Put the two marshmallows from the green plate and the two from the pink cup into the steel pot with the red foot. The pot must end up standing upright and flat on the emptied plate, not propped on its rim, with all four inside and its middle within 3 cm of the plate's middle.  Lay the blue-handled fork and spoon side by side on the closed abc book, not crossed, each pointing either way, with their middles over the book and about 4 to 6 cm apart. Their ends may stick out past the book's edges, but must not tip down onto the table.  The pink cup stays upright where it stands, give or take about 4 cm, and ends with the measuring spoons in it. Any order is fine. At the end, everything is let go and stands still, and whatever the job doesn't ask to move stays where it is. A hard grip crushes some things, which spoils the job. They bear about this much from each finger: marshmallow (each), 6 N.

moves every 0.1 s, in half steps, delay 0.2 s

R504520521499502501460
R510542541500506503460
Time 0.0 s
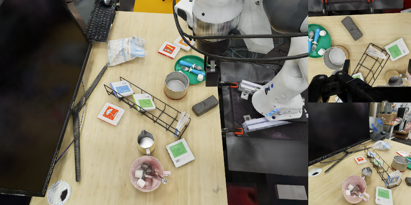C564 R539617325520598506491508401088e643548344

R512550551499506504460
R517556565499508507463
R522558572500506508473
R524560578499506510483
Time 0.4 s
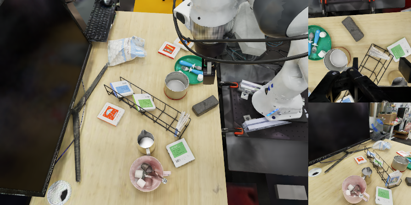C564 R539623328521598505488507401060e643549344

R523544565500502508493
R523546565501502510500
R521550569501502510500
R523558576501504510500
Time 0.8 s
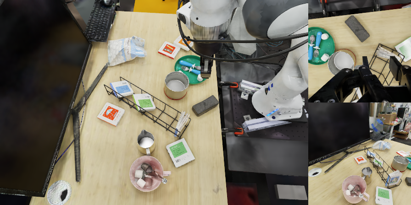C564 R541632337519598502483506402038e647549345

R520546565501502507500
R521548566501504507500
R520550568501504510500
R522556575501504510500
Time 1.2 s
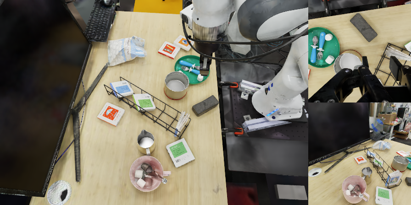C564 R543640345517599501479505402039e650550345

R520544562501502510500
R521546564501502510500
R521548566501502510500
R523556573503504508500
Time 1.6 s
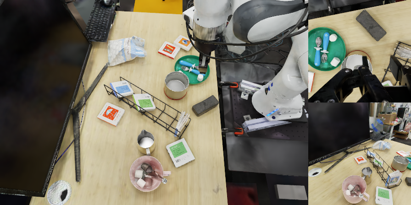C564 R545649353515599500475504403039e651550345

R521544561501502507500
R520546562501502507500
R517550565503502508500
R519560572503504508500
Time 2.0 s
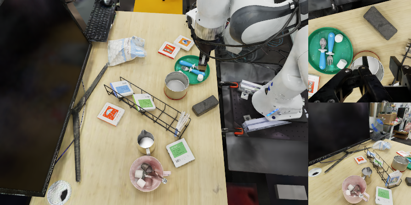C564 R547657361512599500472503404039e652550345

R516548561501502507500
R517552562500502506500
R514556565501502504500
R514564573503504506500
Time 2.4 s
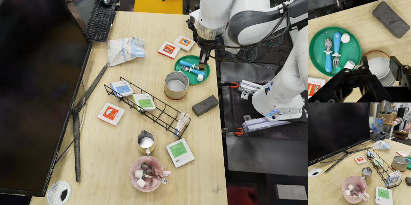C564 R550665369509600499468502405039e651550346

R513554561
R514556562501502504500
R514560565501502504500
R516566572501504504500
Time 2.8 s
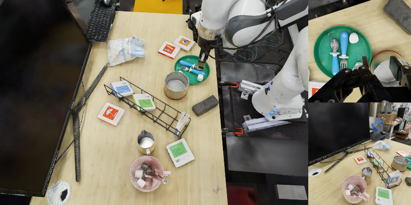C564 R552673377506600499465502406039e647549347

R513554561
R513558561501502504500
R513560561501502504500
R514562562
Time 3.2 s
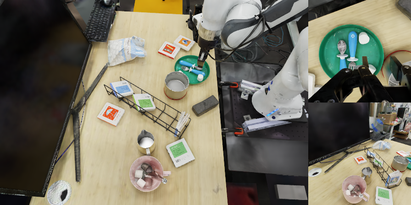C564 R553682385504600499461500408039e641548349

R516558558503502503500
R512552551
R509544542503500503500
R507536535
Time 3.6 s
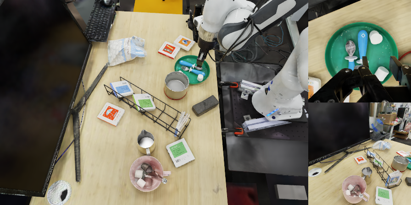C564 R555690392502600499459500409039e633548352

R507528530500500503500
R506522525
R506518523
R503514520
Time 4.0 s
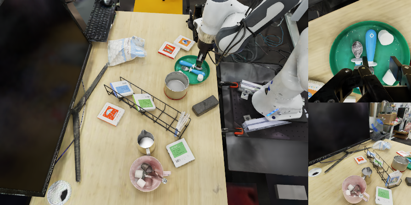C564 R556696396502600500458501409039e627548355

R501514518
R500516517499500504500
R500514514
R501510513
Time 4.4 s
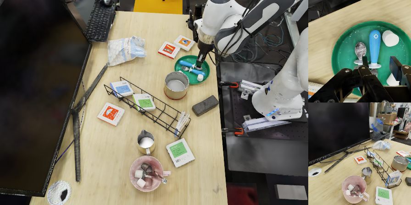C564 R557698397501600500458501409039e624548356

R501506510
R500502508
R500500508
R500498508
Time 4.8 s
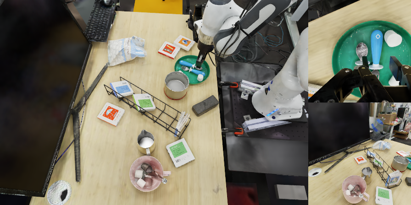C564 R557700398501600500457500409039e622549357

R500498508
R500500506
hold
hold
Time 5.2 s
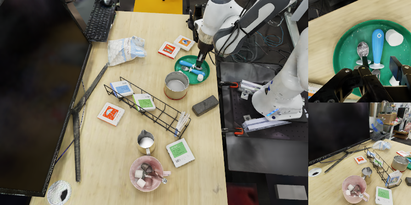C564 R557700399500600500458500409039e622549357

hold
hold
R493528496501498499506
R487554490501496499506
R489570489
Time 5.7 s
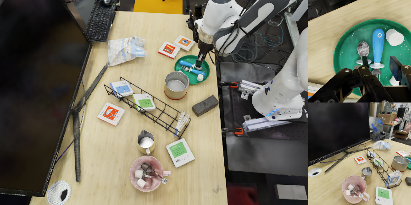C564 R557700399499600500458499409040e621549357

R490576487
R493566490
R491554494
R487540496
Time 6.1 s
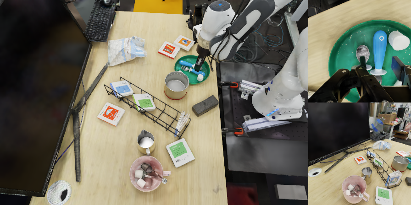C564 R557708398499600500459500409045e612551359

R484532496
R486524497
R486518497
R489512497
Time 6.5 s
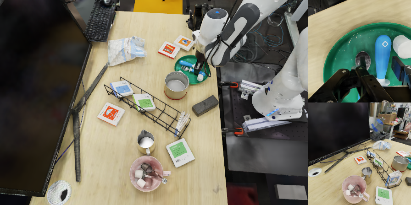C564 R557714398500600500459500409045e604554361

R490508499
R492508497
R492508497
R492508497499498499460
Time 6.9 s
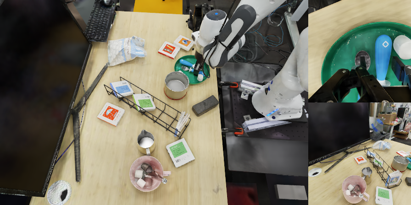C564 R556715398500600500459500409045e603555361

R492508497500498500460
R493508496499498499460
R494510489497498497469
R497512489497498497479
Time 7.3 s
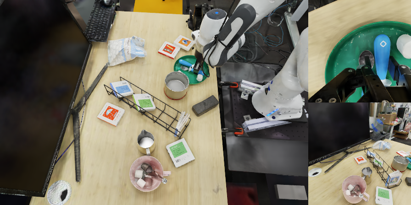C564 R556715399499600501459500409027e603555361

R499512490497500497479
R500486489497500497479
R501462487
R501424487
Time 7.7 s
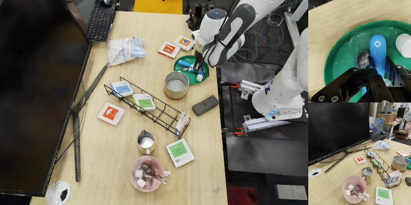C564 R555715399499600501460500409021e603554361

R500388486
R501396484
R503420483
R508452480
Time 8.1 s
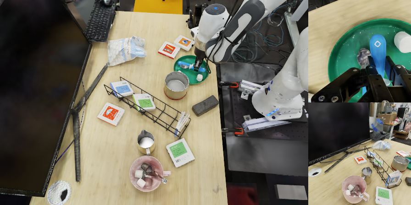C564 R555709400501600500461501408021e609552360

R514476480
R515488482
R514488483
R508488486
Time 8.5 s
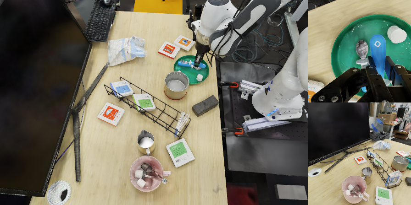C564 R554702399499600500461499408021e618550358

R506488489
R501490493
R501494499
hold
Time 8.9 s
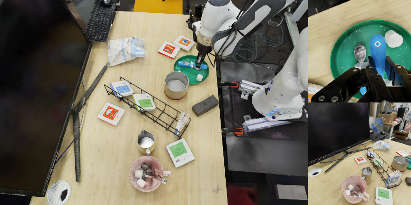C564 R555701398500600500460500408021e620549357

hold
R499504501
R499504501
R499504501
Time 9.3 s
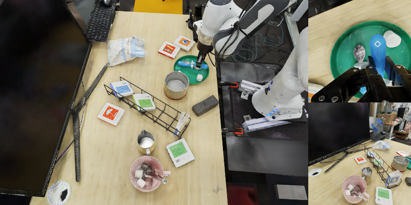C564 R556700397500600499459499409021e621549357

R499504501
R499504501
R499504501
R499504501
R477492520
R458478537500502500490
R453476541
R441484554
R434496561499504499490
R425506570
R438512557497504497490
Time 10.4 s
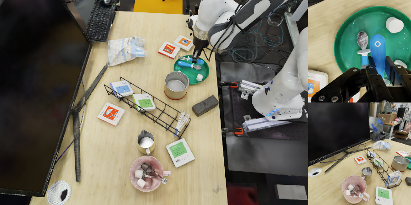C564 R550696402499600500458500409021e620549358

R434520558
R431526561497502497490
R422528567
R435524557
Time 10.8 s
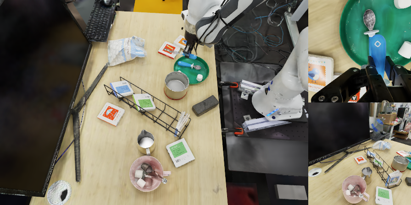C564 R541697410500600501456501410021e611552360

R434530558497500500490
R431536561
R427538563496502501490
R437534553
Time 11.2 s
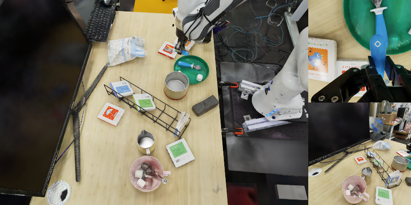C564 R533699418501600502454502411021e601556363

R442542544494500500490
R449544534493500501490
R455544528494500503490
R459542524494498503490
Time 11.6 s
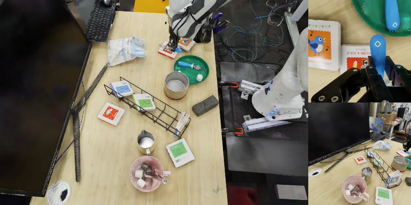C564 R525703425501600502452503412021e592561366

R466534520494498503490
R473532513494498503490
R479528507493498504490
R483528503493498504490
